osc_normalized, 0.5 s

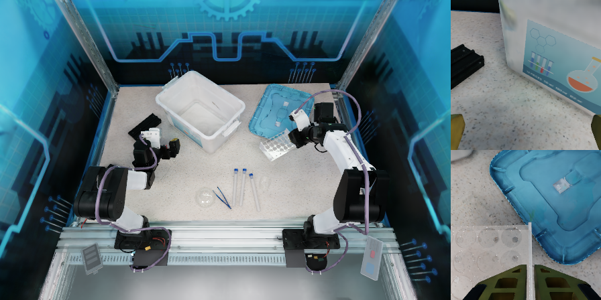R 371 -263 136, 49 32 -81, 52 -85 -2, 3. L 380 260 90, 90 -18 -39, -13 -98 13, 93. Camera -165 2 959, 50 0 -87, 0 -100 0

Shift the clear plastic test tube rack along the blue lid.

[-0.049, 0.121, -0.063, 0.023, -0.038, -0.561, 0.99, 0.000, 0.000, 0.000, 0.000, 0.000, 0.000, -1.00]
